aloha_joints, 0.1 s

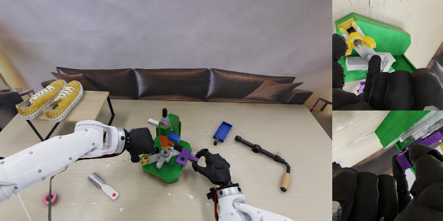R joints -68 -48 11 -81 -1 2 -64, 451 -119 75, 44 86 -25, -89 46 0, 14, tips -37 -137 192, -18 -151 190, -42 -128 96, -29 -131 86, -8 -124 83. L joints 46 -47 -23 -90 76 -29 -1, 467 76 95, -1 0 -100, 59 -81 -1, 43, tips -25 125 203, -15 174 190, -28 134 93, -16 135 89, 2 128 78. Camera 83 -17 686, 72 1 -69, 1 -100 -1
[0.809, -0.815, -0.396, -1.567, 1.321, -0.499, -0.015, 0.44, -0.025, 0.125, 0.203, -0.015, 0.174, 0.190, -0.028, 0.134, 0.093, -0.016, 0.135, 0.089, 0.002, 0.128, 0.078, -1.187, -0.830, 0.195, -1.415, -0.016, 0.036, -1.110, 0.15, -0.037, -0.137, 0.192, -0.018, -0.151, 0.190, -0.042, -0.128, 0.096, -0.029, -0.131, 0.086, -0.008, -0.124, 0.083]

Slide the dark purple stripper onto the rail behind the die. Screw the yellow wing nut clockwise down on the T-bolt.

[0.864, -0.808, -0.427, -1.643, 1.264, -0.375, -0.169, 0.51, -0.026, 0.124, 0.203, -0.016, 0.175, 0.190, -0.028, 0.134, 0.093, -0.016, 0.135, 0.089, 0.002, 0.128, 0.078, -1.187, -0.830, 0.195, -1.415, -0.016, 0.036, -1.110, 0.00, -0.037, -0.137, 0.192, -0.018, -0.152, 0.190, -0.042, -0.128, 0.096, -0.029, -0.131, 0.086, -0.008, -0.124, 0.083]
